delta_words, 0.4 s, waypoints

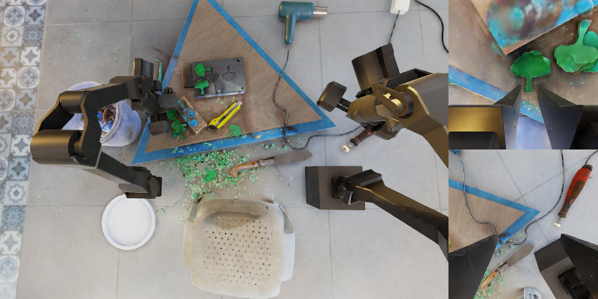R 305 546 154, 13 97 20, 86 -2 -50, 86. L -272 726 214, 0 100 0, 19 0 -98, 20. Camera 796, -5 99 10, 100 5 0

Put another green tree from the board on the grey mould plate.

R tipaway 0 L left 1 down 10 near 2 tipnear 1 ccw 1 open 1
